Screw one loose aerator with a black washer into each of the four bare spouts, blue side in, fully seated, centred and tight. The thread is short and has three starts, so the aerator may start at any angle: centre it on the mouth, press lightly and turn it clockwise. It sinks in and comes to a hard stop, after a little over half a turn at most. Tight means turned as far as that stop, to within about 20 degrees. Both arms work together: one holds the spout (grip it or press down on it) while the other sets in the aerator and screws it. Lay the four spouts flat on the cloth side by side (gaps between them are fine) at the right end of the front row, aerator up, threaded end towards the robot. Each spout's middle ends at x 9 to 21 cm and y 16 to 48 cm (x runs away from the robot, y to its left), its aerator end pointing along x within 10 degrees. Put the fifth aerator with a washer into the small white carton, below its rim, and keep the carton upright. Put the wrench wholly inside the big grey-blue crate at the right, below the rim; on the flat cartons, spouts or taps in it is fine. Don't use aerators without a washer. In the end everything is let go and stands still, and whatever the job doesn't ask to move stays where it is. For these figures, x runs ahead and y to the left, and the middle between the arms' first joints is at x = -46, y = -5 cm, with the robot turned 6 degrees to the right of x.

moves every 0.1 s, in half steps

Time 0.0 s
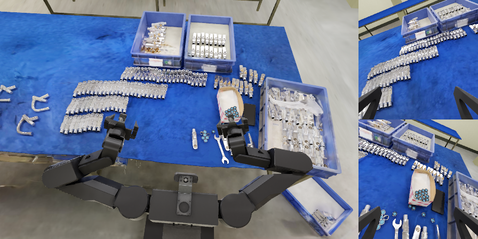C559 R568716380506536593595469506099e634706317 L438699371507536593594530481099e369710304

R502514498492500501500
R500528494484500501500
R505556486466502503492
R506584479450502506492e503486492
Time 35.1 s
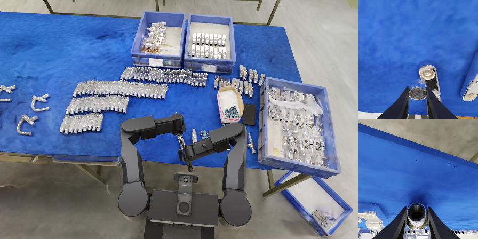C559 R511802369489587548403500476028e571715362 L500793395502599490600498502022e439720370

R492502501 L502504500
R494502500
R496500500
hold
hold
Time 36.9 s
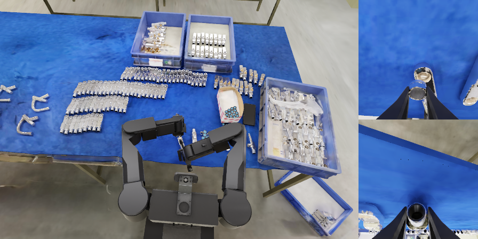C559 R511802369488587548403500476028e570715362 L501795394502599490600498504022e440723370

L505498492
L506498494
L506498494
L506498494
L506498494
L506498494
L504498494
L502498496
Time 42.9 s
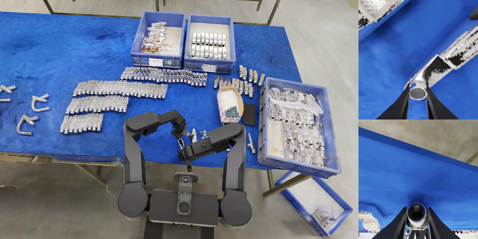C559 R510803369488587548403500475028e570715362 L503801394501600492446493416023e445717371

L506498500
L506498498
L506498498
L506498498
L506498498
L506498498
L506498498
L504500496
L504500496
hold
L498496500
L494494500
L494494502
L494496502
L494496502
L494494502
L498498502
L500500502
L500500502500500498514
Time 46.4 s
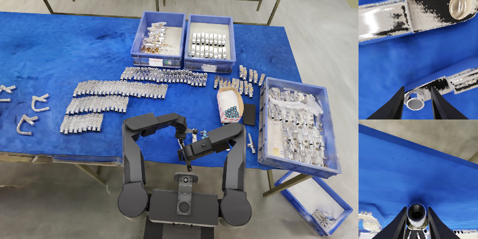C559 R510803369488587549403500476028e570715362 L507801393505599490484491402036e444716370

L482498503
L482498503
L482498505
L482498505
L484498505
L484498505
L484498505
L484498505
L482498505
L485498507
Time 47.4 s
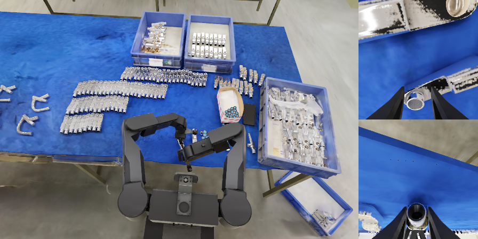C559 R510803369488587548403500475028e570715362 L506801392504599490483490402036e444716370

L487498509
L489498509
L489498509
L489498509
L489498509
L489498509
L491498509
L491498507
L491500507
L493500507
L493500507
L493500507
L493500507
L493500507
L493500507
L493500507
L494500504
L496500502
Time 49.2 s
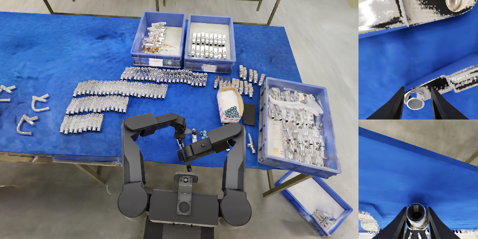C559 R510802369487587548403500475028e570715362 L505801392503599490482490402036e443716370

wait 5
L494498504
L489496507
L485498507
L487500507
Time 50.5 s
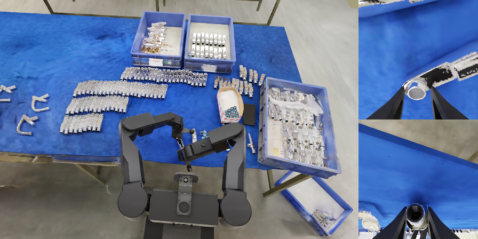C559 R510802369488586549403500475027e570715362 L501801394502600490483491402036e441715370

L510498501
L510498501
L510498501
L510498501
L510498501
L510498501
L512498499
L512496497
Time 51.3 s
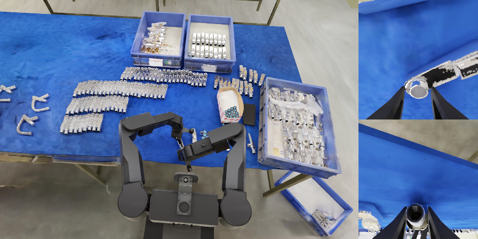C559 R510802369488586549403500475027e570715362 L500801394502600491483491402036e441715370

L510498495
L510498495
L510498495
L513496493
L519494492
L521496490
L517498491
L517498491
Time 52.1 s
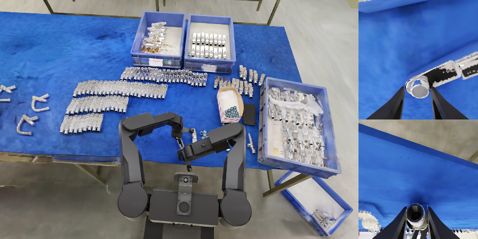C559 R510802369488586549403500475027e570715362 L500801395501600491484491402036e441715370

L517498491
L517498491
L517498491
L517498491
L513498491
L509498493
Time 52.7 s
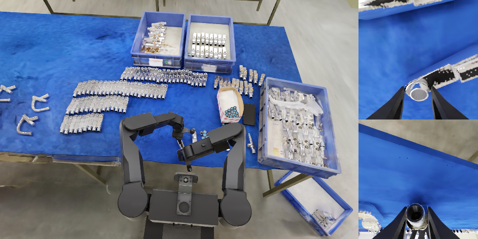C559 R510802369488586549403500475027e570715362 L502801394502600491483491402036e441715370

L506500496
L504500496
L504500496
L504500498
L504500498
L504500496
L504500496
L504500496
L504500498
L504500498
L502498496498500498495
L500498494498500498495
L500500496500500500492
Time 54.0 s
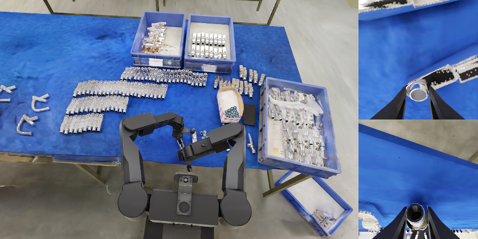C559 R510802369488586549403500475027e570715362 L502801394502600491484491402030e441715370

L500500498500500500492
L500500498500500500492
L498500498500500500492
L498500498500500500492
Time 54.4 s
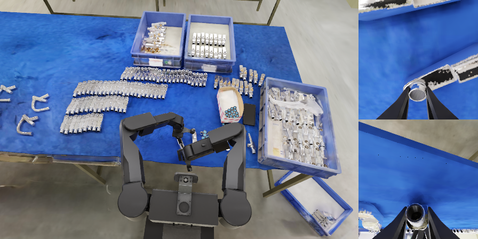C559 R510802369488586549403500476027e570715362 L502801394502600491484491402023e441715370

L498500498500500500495
L498500498500500500495
L498500498500506498506
L500500496500514498500
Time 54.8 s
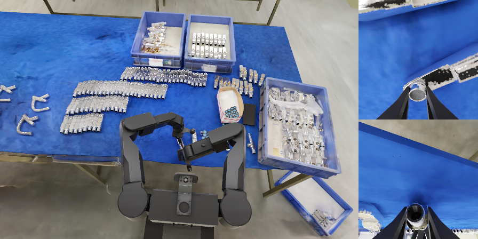C559 R510802369488586549403500476027e570715362 L502801394502600491481491402022e442715370

L500500496500526498500
L500500498500536496500
L504500500500538496500
L504500502500536498500
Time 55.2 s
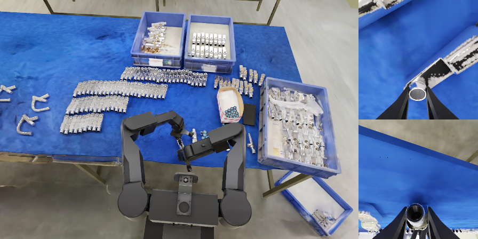C559 R510802369487586549403499475027e570715362 L501801394502600491457492410023e443715370

L504500502500530498500
L506500500500524496500
L506500498500512496500
L508500495
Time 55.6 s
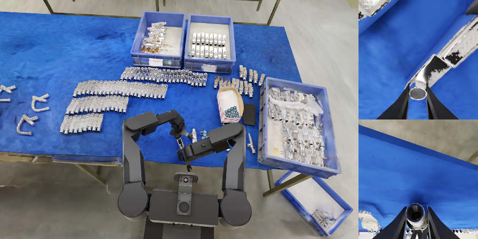C559 R510802369487586549403500475027e570715362 L501801394502600491445494417023e444716370

L504500496
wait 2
L498500500498500500490
L494498498
L494498496
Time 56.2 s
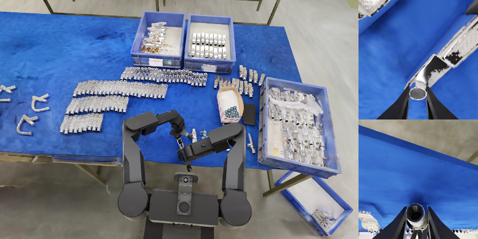C559 R510802369487586549403500475027e570715362 L501801394502600491445494417022e444716370

L496498496
R500500500500500500517
R500500500500500500517
R500500500500500500513
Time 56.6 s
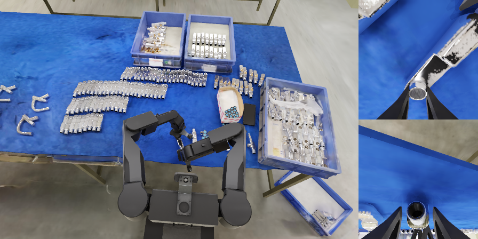C559 R510802369487586549403500475042e570715362 L501801394502600491445493417022e444716370

hold
hold
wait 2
R503492492 L502500502
R505484484 L506500502
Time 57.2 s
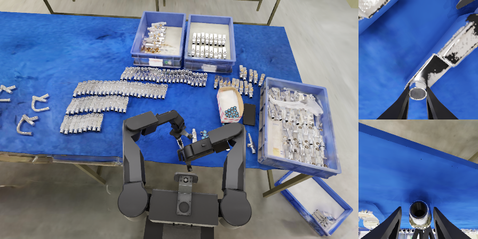C559 R511802369489586549403501476043e571715362 L501801393502599490445493417022e444716370

R517462465 L506500504
R528442450 L502500504
R562444475496496504500 L502492504
R589450511e591408465 L502484504
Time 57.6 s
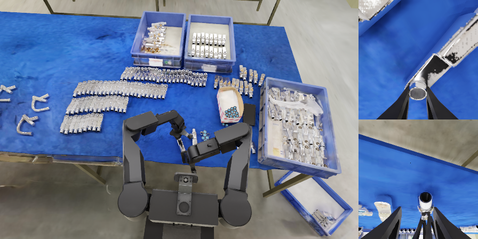C559 R518794364486588546403498476043e580710359 L502800393503599489445492417022e444716370

R620460545500506498500e600400452 L500474506
R622476550496506494500 L501466508
R612490549490510497500 L482438520506504500490
R623496552489512493500 L462416527506504500490
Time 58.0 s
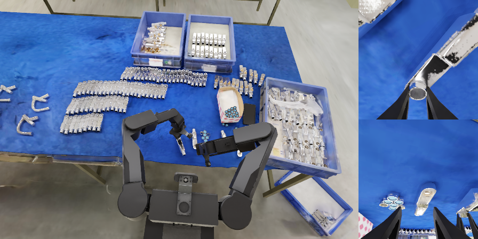C559 R539790372488590541403497478043e598695349 L500794392502599487443491418022e442713370

R618490567496512496500e578474446 L417432547506504500490
R620484575496514496500e578486444 L388460559508506501490
R620494567492518499500 L380482560504500498490
R620496569494516496500 L382490558502500496490
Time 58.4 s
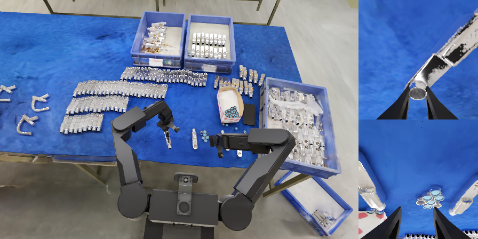C559 R560789384492593535401497484043e611692340 L478786401498600492436492424022e429710367

R618490575496512496505 L390494555500498494490
R624492574496514496505e545514466 L394490555502498494490
R628498572496516494500e542526473 L386476551504506500490
R620500573496518498500 L393470547504510496490
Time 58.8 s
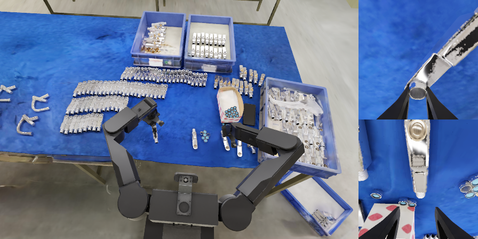C559 R582787397495595531401498490047e617692334 L457787412504599490434495425022e422708364

R618510567492514499500 L372480550507512509490
R620508569494514496500 L365490549503506508490
R597522554498514494500e511548507 L358494554505502508490
R563536537498510494500e511558509 L356488560507500507490
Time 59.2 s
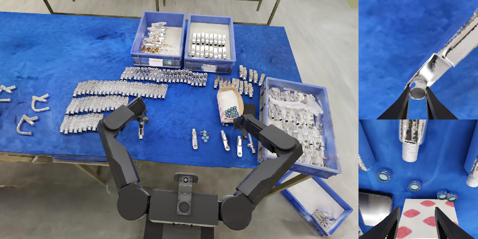C559 R601789409500596528400501497047e618697335 L435788419502599489426494433022e423701363

R515536515496504504500 L359484564508500505490e486524499
R507522507 L359484566508500505490e490542503
R506506506 L403510544506494496490
R498502504e517528489 L430538522504492506490
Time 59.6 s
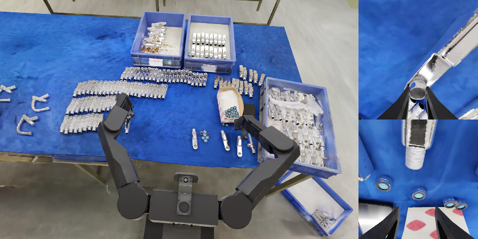C559 R603793410500597526400501497047e619703335 L414789428501600492425495434022e421707363

R494500502e521532486 L469528513
R492506497500502506500 L487512509
R505508490 L499498510e494514498
R502504494 L503490512e494510498
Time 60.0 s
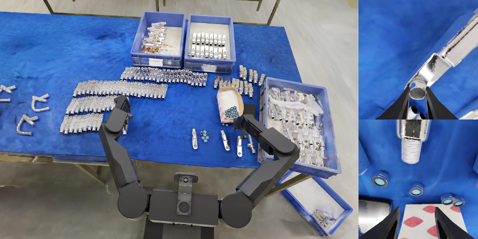C559 R602793411499596527400499498047e621706334 L411792429498600493425494434022e421711364

R500504496 L509494509504498494490
R500504496 L498500504
R500504496 L494500502
R500504496 L492494505
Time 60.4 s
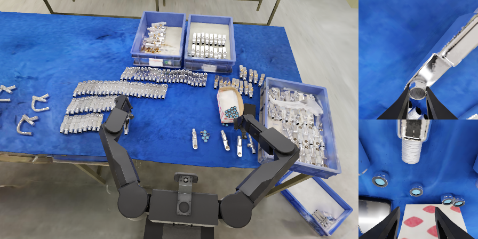C559 R602793411499596527400499498047e621706334 L412792429500600493425495434022e420712364

R500504496 L493494507
R500504496 L494494506
R502504496 L494494506
R502504498 L494494504
R502504496 L494494504
R500504496 L496494506
R500504496 L496494506
R502520500 L496504506
R502536502 L494514506
R502548502 L494522504
R500546504e498544506 L496524504
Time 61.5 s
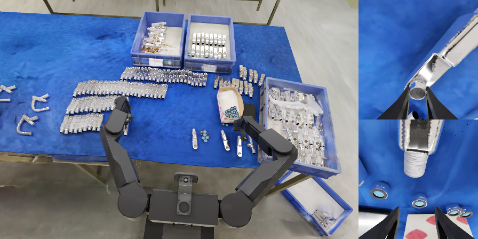C559 R604799410500597526400500498047e621709335 L410796428500600492426495433022e420714364

R496532506e500538504 L505518508
R492524505 L507514509e504522504
R498514504 L507508509e502520502
R496512504 L505506508
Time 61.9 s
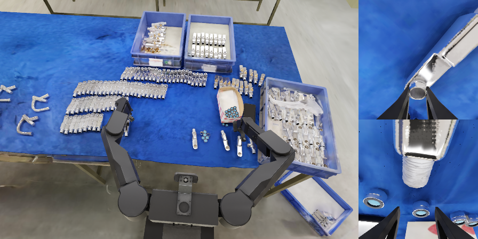C559 R604802411499597526400500498047e621714336 L411799429500600493425495434022e420718364

R494514502 L501500508
R494514500 L501494508
R494508502 L503494508
R494504500 L503494508
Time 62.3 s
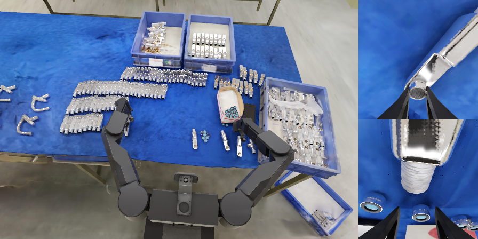C559 R604804411499597526400500498047e621715336 L411799429500600493426495433022e420718364

R494504502e502510498 L505494508
R494504500e502510498 L505494508
R494504500 L503494508
R498504498 L503496508
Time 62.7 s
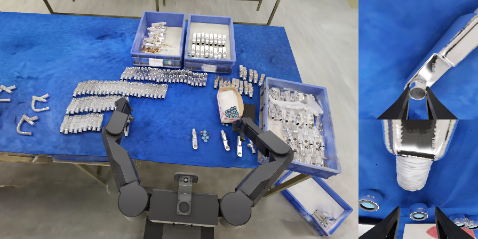C559 R603804412499596526400500497047e621716336 L411799429500600493426495433022e421718364

R498504498 L503494508
R498504498 L503494508
R498504498 L503494508
R498504498 L503494508
R498504498 L503494508
L502496506
L500498504
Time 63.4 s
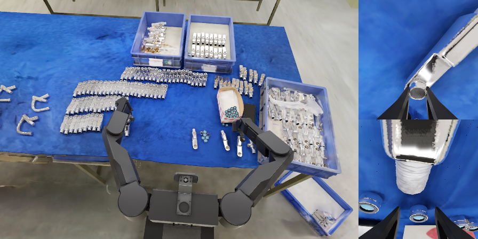C559 R603804412499597526400500497047e621716336 L411799429500600493426496433022e421718364

hold
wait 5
R498500506
R497502510
R497502514
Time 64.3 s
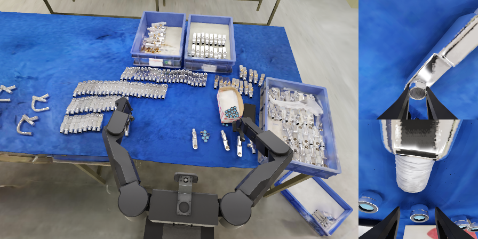C559 R603804413499597526400500498047e620716336 L411799429500600493426496433022e421718364

R495500512
R496500506
hold
hold
hold
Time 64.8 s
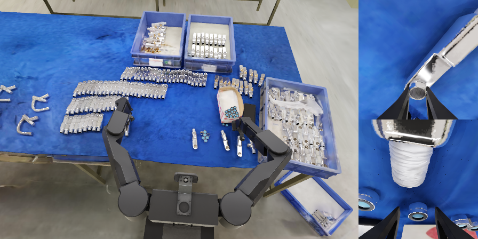C559 R603805414499597526400500497047e619716337 L411799430500600493426496433022e421718364

R500500502500500500494 L500500500500500500514
R500500502500500500494 L500500500500500500513
R500500502500500500488 L500500500500500500509
R500500500500500500488
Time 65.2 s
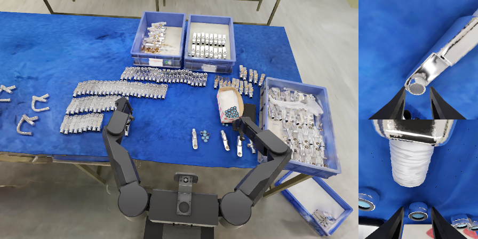C559 R603805414499596526400500497034e619716337 L411799430500600494426496433033e421718364

R498500500500500500488
R500500500500500500488
R498500500500500500488
R500500500500500500488
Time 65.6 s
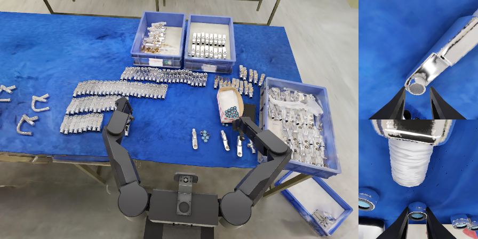C559 R603805414499596526400500497022e619716337 L411799430500600494426496433033e421718364

R498500500500500500494
R500500500500500500494
R498500500500500500494
R500500500500500500504
R498488498 L500488498
